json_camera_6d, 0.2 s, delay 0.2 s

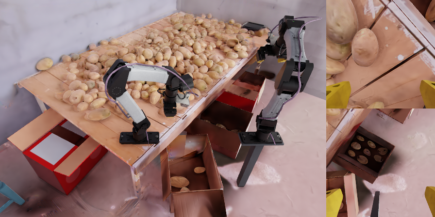R 548 -248 1145, 2 37 93, 100 -1 -1, 94. L 29 -4 1156, -6 51 86, 8 86 -50, 75. Camera 1325, 0 -75 -66
{"right": {"position": [0.548, -0.248, 1.145], "rotation": [-0.008, -0.927, 0.374, 1.000, -0.013, -0.011], "gripper": 0.094}, "left": {"position": [0.029, -0.004, 1.156], "rotation": [0.995, -0.039, 0.095, 0.081, 0.859, -0.505], "gripper": 0.075}}

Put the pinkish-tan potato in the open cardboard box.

{"right": {"position": [0.548, -0.248, 1.145], "rotation": [-0.007, -0.927, 0.375, 1.000, -0.013, -0.011], "gripper": 0.094}, "left": {"position": [0.020, -0.017, 1.178], "rotation": [0.999, 0.038, -0.003, -0.035, 0.878, -0.477], "gripper": 0.075}}
